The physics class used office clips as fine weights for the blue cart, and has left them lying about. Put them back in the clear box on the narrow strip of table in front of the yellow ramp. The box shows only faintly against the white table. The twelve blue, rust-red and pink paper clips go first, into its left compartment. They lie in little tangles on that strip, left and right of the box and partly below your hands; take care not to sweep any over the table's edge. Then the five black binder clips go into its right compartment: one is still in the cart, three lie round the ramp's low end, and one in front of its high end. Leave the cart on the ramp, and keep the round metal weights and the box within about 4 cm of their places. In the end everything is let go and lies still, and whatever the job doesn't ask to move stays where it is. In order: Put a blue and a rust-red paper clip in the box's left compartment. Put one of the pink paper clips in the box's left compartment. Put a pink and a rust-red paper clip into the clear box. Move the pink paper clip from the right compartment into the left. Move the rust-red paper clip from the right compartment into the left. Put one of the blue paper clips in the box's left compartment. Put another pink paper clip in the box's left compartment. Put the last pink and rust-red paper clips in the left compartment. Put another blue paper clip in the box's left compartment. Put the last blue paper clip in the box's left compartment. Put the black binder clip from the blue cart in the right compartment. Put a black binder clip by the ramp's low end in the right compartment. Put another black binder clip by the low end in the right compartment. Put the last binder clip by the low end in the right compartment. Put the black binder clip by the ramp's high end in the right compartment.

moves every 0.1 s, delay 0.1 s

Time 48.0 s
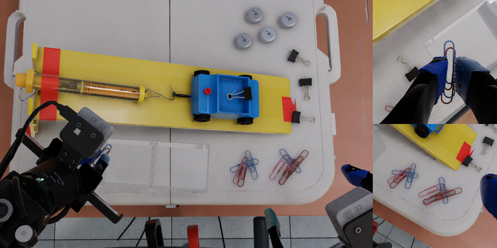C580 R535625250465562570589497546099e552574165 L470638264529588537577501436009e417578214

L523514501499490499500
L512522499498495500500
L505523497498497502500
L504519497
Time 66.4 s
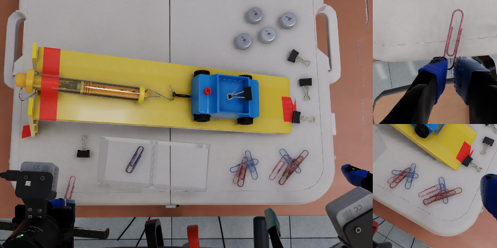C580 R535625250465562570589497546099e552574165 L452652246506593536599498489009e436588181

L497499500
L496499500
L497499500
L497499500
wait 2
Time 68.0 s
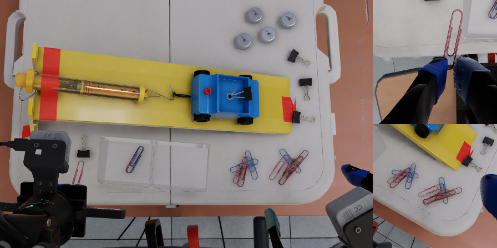C580 R535625250465562570589497546099e552574165 L461637252502597524600501490009e440592191

L531504519497501500500
L527508515497501500500
L522509512497501500500
L516506509
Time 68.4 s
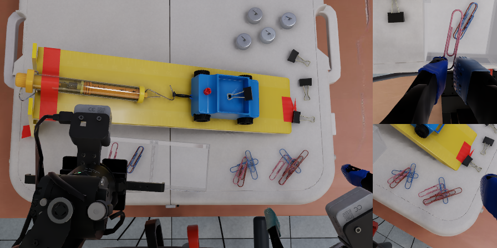C580 R535625250465562570589497546099e552574165 L472639257501598519600501490009e448595201

L509508506e500500512
L505510503e496499508
L500510502
L500509502
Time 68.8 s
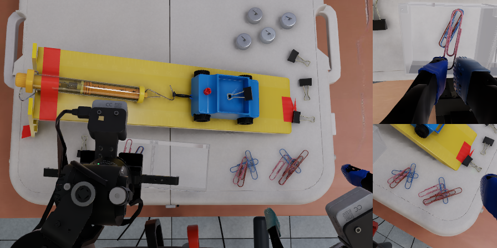C580 R535625250465562570589497546099e552574165 L476643259502598518600500490009e449595204

L501508502
L502507501
L502507501499501500500
L503507501
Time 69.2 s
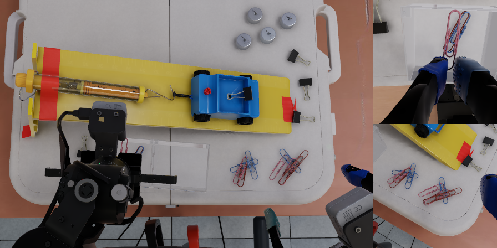C580 R535625250465562570589497546099e552574165 L475645259501598518600501491009e449595204

L504504502
L504501502
L503499502
L503499502
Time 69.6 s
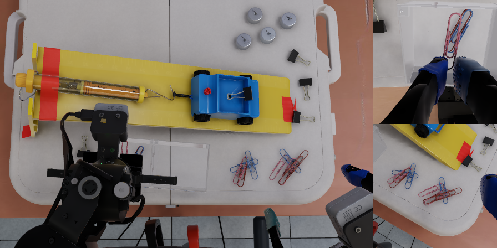C580 R535625250465562570589497546099e552574165 L475648259500599516600501490009e449595205

L503499503
L503499502
L502499501
hold
hold
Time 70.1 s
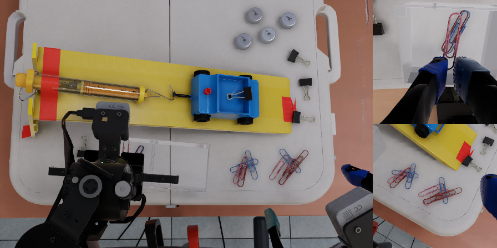C580 R535625250465562570589497546099e552574165 L475647259501599517600501490009e450595205

R500506501498507500495 L500500501500500500508
R500511501495514501495 L500500501500500500508
R498511501495514502491 L498485500501501500505
R498509502497512502494 L496471499502502500500
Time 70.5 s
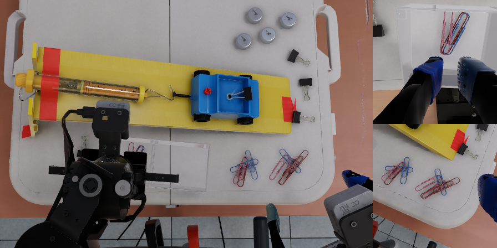C580 R536628250474566571594499535093e548576165 L476646259501599517599500490016e449595205

R498508503497511501500 L494464501503502499500
R498511502495513501493 L486477499508505497505
R498512503495516502493 L477488500513509496505
R497513503495517502491 L468498495512511497507
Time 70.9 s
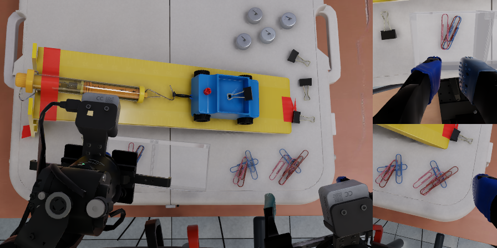C580 R536632251485569571598501520086e543578165 L474635261506597524599498484018e445594204

R497514502495516502494 L466500497513511496505
R497513502495516502491 L464501496513510496507
R498514502494517502494 L463501495513510497505
R497514503494517502491e491509510 L464501495513510497507
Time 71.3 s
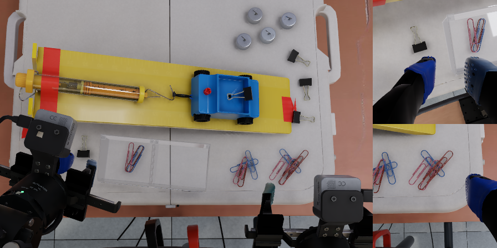C580 R537637251501574567600503496074e534582166 L463635261519589541594495467027e431589193

R497514503495516502494e496508512 L464502495512510497505
R497513503495515502491 L464503494512510497506
R498513502495515502493 L464504494511510497500
R497508503497509502500e502506510 L476505494505506499500
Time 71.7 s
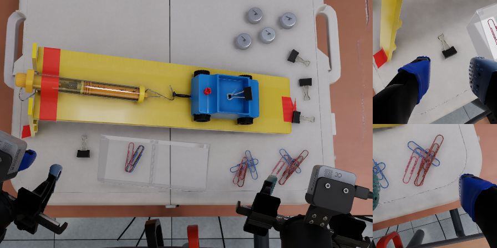C580 R537643251515579559596503471063e530586170 L451633261534576555587497451035e420580185

R497508502497509501494e506505510 L480508495504504500500
R500509502496509500494 L483508497507506498500
R498509502496509501500 L479512495505505500500
R498505502498505501500 L486508496
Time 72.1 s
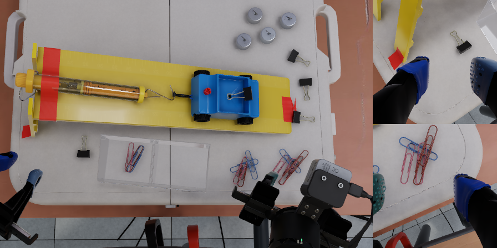C580 R537647252523583551589503455054e529588175 L443636260543567560581500442037e416576184

R498506502498507501494 L493504498
R499509501497510501494 L498501499
R498509502496510501500 L498501499e494495503
R499505501498506500500 L498500499e493494504
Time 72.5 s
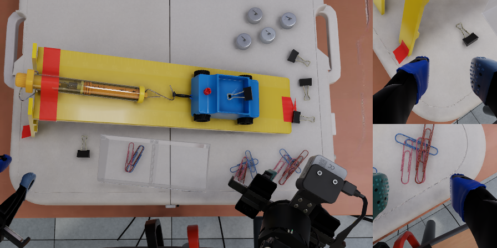C580 R536649252526585546585503447049e526589177 L441637260544567560581500441037e416576185

R499504502498506501494 L498501499
R500506500497508501494e496503509
R500507502497509501500
R499507502498508501500
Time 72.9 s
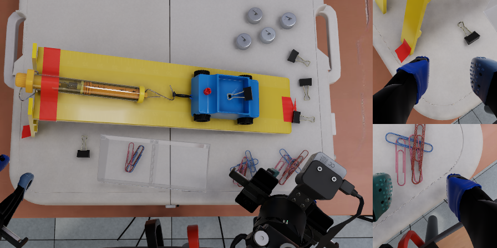C580 R536652252531587539578500437043e523591181 L440637260544567560580501441037e415574185

R498504502499505501500
hold
hold
hold
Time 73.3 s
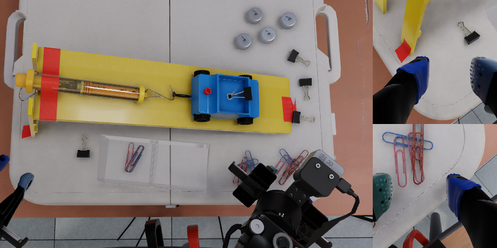C580 R536653252532588536575500433043e522591183 L440637260543567560580501441037e414574186

hold
R500502501500500500493
R499505502500500500493
R499506502500501500490
R499506502500501500493
R499506503500501500489
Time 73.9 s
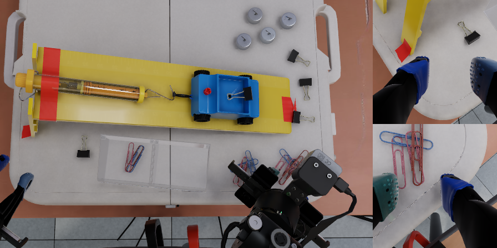C580 R536655252533588535574499432033e521592184 L440637260543567560580501441037e414574186

R499506503500501500492
R499504502
R499503501
R499503501
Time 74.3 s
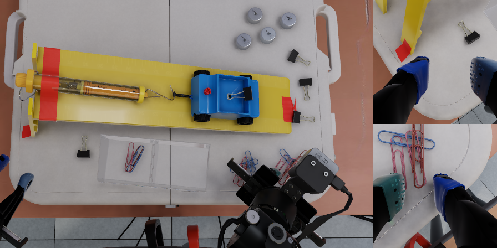C580 R536657253534588534573499431023e521592186 L440637260543567560580501441037e414574186

R499503501
R500502501
R500502501
R500502501
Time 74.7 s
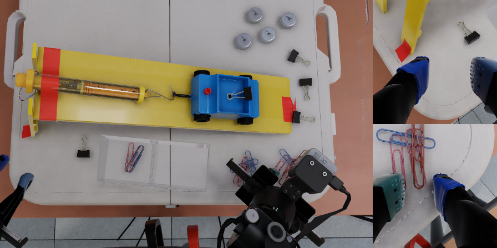C580 R536658253534588534573499431023e520592187 L440637260543567560580501441037e414574186

R499503500
R499504500
R500500500
R500500500500500500500
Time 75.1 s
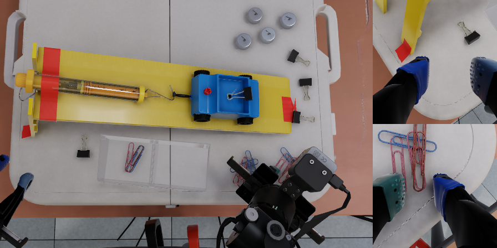C580 R536658254534587535573499431022e520592187 L440637260543567560580501441037e414574186

hold
hold
hold
hold
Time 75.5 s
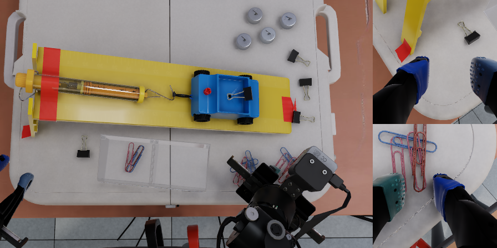C580 R536658254534587535573499431022e520592187 L440637260543567560580501441037e414574186

R499503498
R498505496499499501500
R498504496
R498503497
R498503497
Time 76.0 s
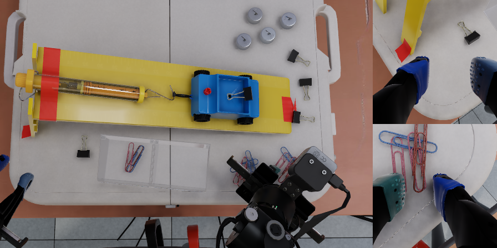C580 R536658254535587536573499431022e520592187 L440637260543567560580501441037e414574186

R498503497
R498503497
R498503497
R498503497
R498503497
R498503497498500502486
R498503497498500502486
R499503496498500501494
R499503496
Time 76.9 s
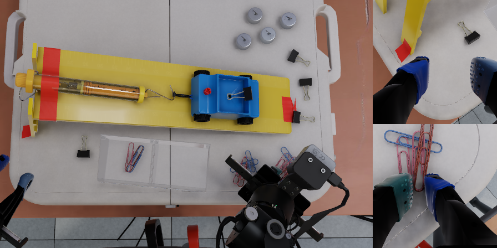C580 R535658255533587537573500432010e520592187 L440637260543567560580501441037e414574186

R499503496
R499503496
R499497496
R499490496
R501482498
R502476504
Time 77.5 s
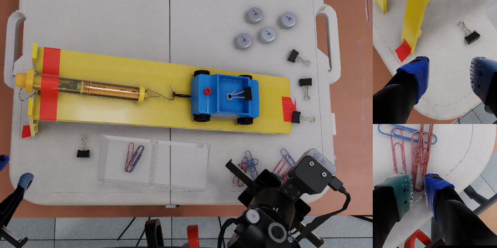C580 R535657252532589532573499431010e521592186 L440637260543567560580501441037e414574186

R503482507504499498500
R502491506503500498500
R502495504
R501495505
